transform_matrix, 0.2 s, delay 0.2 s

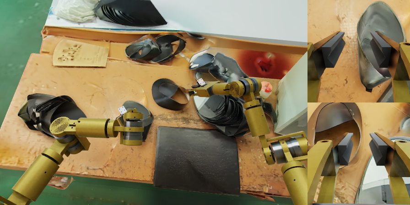R 720 -142 113, 45 35 -82, 62 -79 1, 27. L 503 180 138, 36 22 -91, 62 -78 5, 41. Camera 58 15 1179, 47 3 -88, 10 -100 2
right matrix: 0.644 0.616 0.454 0.720 0.509 -0.788 0.347 -0.142 0.571 0.008 -0.821 0.113; gripper: 0.027
left matrix: 0.701 0.618 0.355 0.503 0.580 -0.784 0.221 0.180 0.415 0.051 -0.908 0.138; gripper: 0.041

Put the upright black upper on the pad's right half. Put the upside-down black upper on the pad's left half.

right matrix: 0.646 0.617 0.449 0.734 0.510 -0.787 0.347 -0.129 0.568 0.004 -0.823 0.080; gripper: 0.026
left matrix: 0.705 0.619 0.347 0.516 0.580 -0.784 0.221 0.186 0.408 0.045 -0.912 0.107; gripper: 0.040
